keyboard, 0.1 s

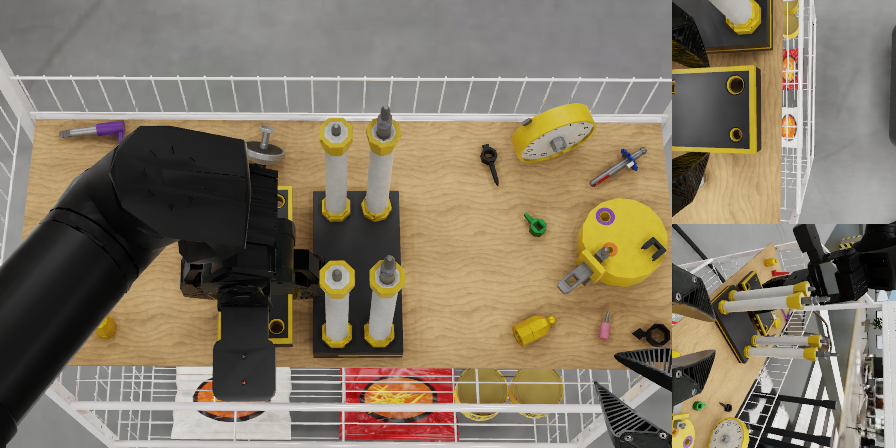R 225 839 186, -72 34 61, 65 0 76, 27. L -77 994 305, -2 100 9, -100 -2 -1, 70. Camera 1025, 0 94 35, 100 0 0

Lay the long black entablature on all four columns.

R> x1 L> r2 s1 x41
